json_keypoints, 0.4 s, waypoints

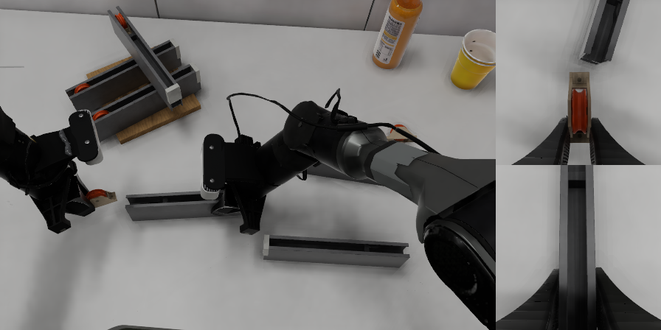R 305 47 36, -10 56 -82, 99 16 -2, 21. L 272 237 64, 2 -29 -96, -89 -45 12, 14. Camera 25 -23 687, 47 5 -88, 10 -100 0
{"right": {"points": [316.7, -20.3, 135.0, 284.4, 43.8, 36.6, 324.7, 50.1, 36.0]}, "left": {"points": [268.9, 272.6, 178.3, 256.7, 229.9, 65.6, 286.4, 244.8, 61.7]}}

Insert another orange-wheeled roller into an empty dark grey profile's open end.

{"right": {"points": [316.8, -20.2, 135.0, 294.7, 45.4, 36.5, 314.4, 48.5, 36.1]}, "left": {"points": [270.4, 268.1, 166.3, 263.9, 228.5, 52.8, 281.8, 237.3, 50.5]}}
